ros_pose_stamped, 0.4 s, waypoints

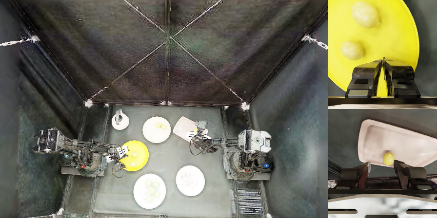R 178 -211 67, 56 -14 -81, 22 97 -2, 50. L 38 263 16, 6 -34 -94, -42 84 -34, 0. Camera -233 1 1252, 45 1 -89, 3 -100 0
right_pose: {position: {x: 0.1780, y: -0.2109, z: 0.0668}, orientation: {x: 0.104, y: 0.947, z: -0.043, w: 0.301}}
right_gripper: {position: 0.0498}
left_pose: {position: {x: 0.0375, y: 0.2631, z: 0.0161}, orientation: {x: 0.216, y: -0.960, z: 0.177, w: 0.007}}
left_gripper: {position: 0.0000}

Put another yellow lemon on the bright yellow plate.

right_pose: {position: {x: 0.2111, y: -0.2017, z: 0.0336}, orientation: {x: 0.103, y: 0.947, z: -0.043, w: 0.301}}
right_gripper: {position: 0.0505}
left_pose: {position: {x: 0.0355, y: 0.2737, z: 0.0093}, orientation: {x: 0.215, y: -0.963, z: 0.160, w: 0.005}}
